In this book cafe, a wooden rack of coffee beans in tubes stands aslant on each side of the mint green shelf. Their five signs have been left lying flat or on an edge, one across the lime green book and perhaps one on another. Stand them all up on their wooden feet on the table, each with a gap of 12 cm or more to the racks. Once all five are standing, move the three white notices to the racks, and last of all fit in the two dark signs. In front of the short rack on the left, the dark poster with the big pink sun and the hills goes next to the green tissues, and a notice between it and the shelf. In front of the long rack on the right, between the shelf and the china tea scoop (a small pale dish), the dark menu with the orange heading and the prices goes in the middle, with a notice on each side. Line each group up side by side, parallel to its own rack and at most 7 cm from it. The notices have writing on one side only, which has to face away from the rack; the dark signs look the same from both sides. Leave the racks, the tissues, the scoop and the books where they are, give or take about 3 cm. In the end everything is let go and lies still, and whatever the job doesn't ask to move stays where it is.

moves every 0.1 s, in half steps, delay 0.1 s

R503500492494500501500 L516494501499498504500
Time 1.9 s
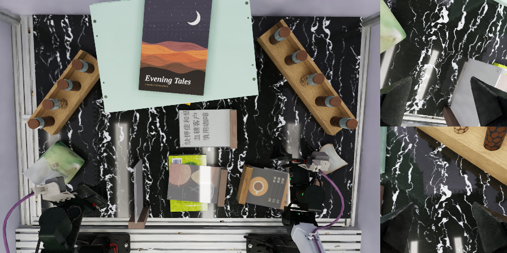C596 R584731218502532595598517492087 L428715182501577564589470535087

R504500486488502500500 L533486500497494508500
R505488484490502501500 L555478503499498509500
R505468489496502499500 L567466508502500508500
R509454494498504499500 L566452517507500507500
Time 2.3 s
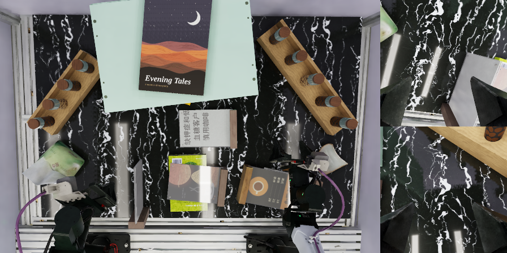C596 R584732215502537593598517491087 L435716181501579561592475531087

R510452495 L571446520511500509500
R512452493 L576448519512502508500
R513454492497504498500 L581452515511502509500
R512456489496504499500 L587454514512500508465
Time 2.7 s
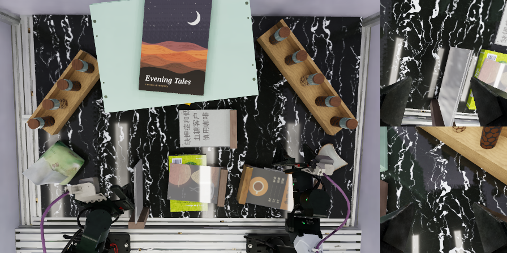C596 R585726214503537593598517490087 L449711182502578562595479523087

R512452489494504498500 L594454514512500508465
R512448486497506498500 L608460511514502507475
R514448483495506497500 L616468509516502505500
R515444481495506497500 L627482504514504507500
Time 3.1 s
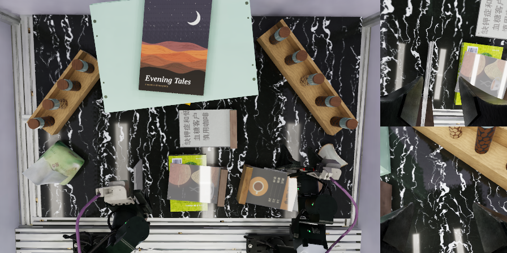C596 R586719213504538592598517489087 L466708181504577564598484513053

R516440479495506497500 L634492499514506507500
R517436478497506498500 L638502497516506508500
R515436477497506498500 L639508493516506508500
R516438475495506497500 L640510491517506507500
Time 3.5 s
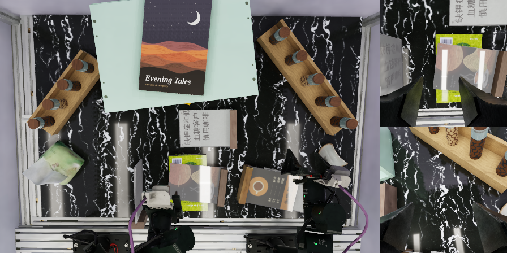C596 R587711211506538592598517487087 L485710179506576565599490503053

R514440475495506497500 L641510492518506505500
R513440473496506495500 L640514491519506503500
R514442471496506495500 L636518489519506503500
R514440471496506495500 L633520487519508503500
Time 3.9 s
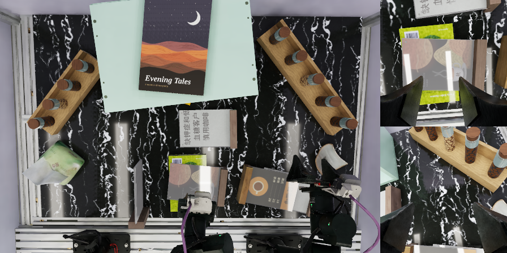C596 R588701208508539592597517485087 L507717174506575566600497494053

R517438470496506495500 L633520487521508502500
R514438471496506495500 L630522485521508502500
R513440470498506496500 L626524482521508502500
R512436474502506494500 L620524481519508500500
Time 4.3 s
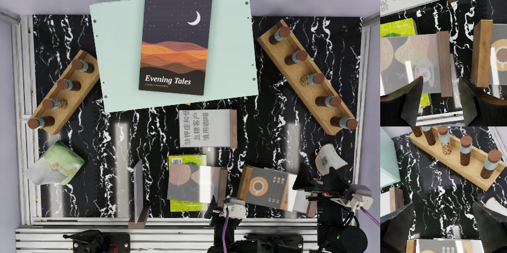C596 R590691204511539591597516482087 L531726169510571570599502484053

R513430480506506494500 L610526479517508499500
R512446486506504494500 L569510490513504499500
R510464492505504496500 L532494499511500498500
R507484493 L505480510510496499500
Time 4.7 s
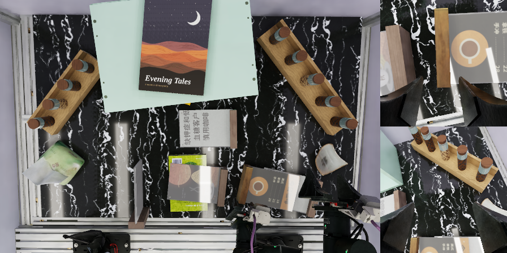C596 R591683202512537592597515481087 L547733164514568571597503477053

R505490496 L503472514511496498500
R507488497 L503472514509496497500
R506486499 L503472514509496497500
R506486499 L502474511507496497500
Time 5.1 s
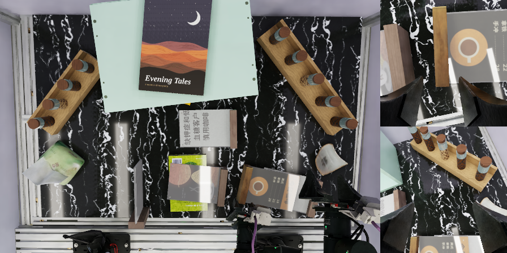C596 R591683201513538592597515480087 L547733164514567573597504477053

R506486499 L502480508506496499500
R503488499 L499488504
R502494501 L496498502
L496506499
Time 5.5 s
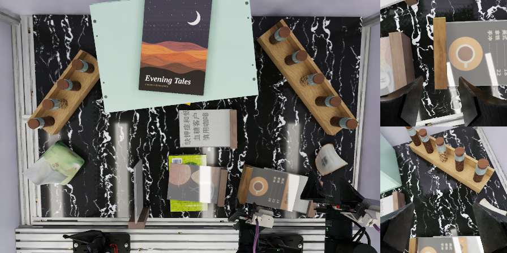C596 R592681201514536592597514480087 L548730166514565575598503479053

L497508498
L499508497
L499506497
L499506497
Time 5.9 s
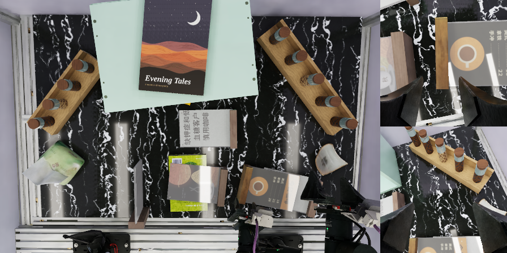C596 R592681201514536592597514479087 L548730166513565575598504479053

L501506498
L500506500
L500506500
L500506500
L509520515497500498500
L519534534493498496500
L522546550493496496500
L524548561494496494500
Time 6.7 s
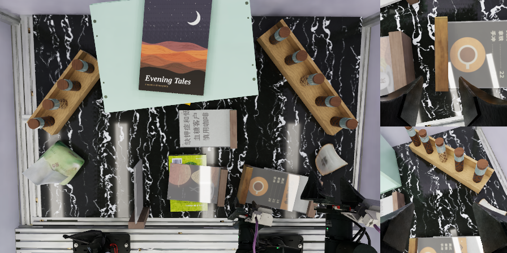C596 R592681201514536592597514479087 L548731166513565575598504480053

L518540557496498495500
L515528546496500495500
L516512527496504495500
L517502514497504493500
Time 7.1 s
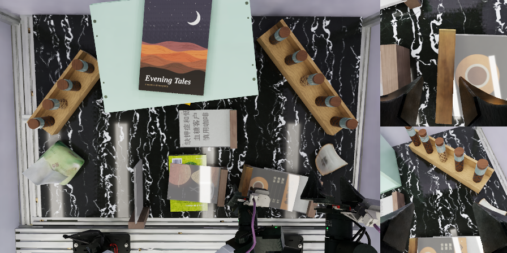C596 R592681201514536592597514479087 L548740175508566575599504485053

L517498507498506496482
L516498505498506496482
L514498504498506496487
L514498504498504496500
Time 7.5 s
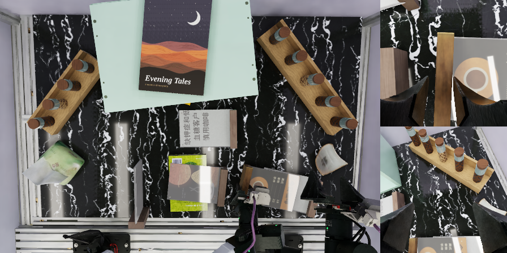C596 R592681201514536592597514479087 L549741176509566574599503485035

L511496505
L507498504
L503498502
hold
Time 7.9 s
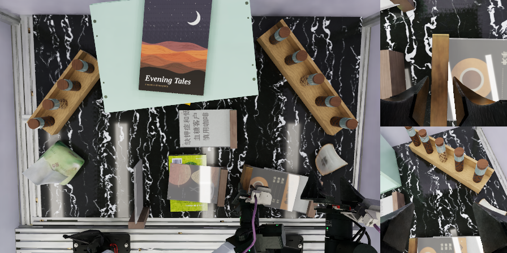C596 R592681201514536592597514479087 L550740177511567574599502484035

hold
hold
hold
L500500500500500500466
L500500500500500500466
